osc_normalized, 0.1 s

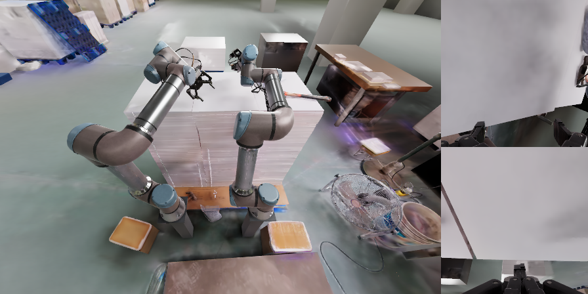R 788 -159 106, 79 8 -61, -10 100 0, 0. L 441 39 115, -10 -71 -70, 26 -70 67, 88. Camera -340 -4 567, 66 -2 -75, -2 -100 1

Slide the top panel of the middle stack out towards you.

[0.034, 0.012, -0.011, 0.000, 0.000, 0.000, 1.00, -0.023, 0.029, 0.001, 0.006, -0.020, -0.038, -1.00]
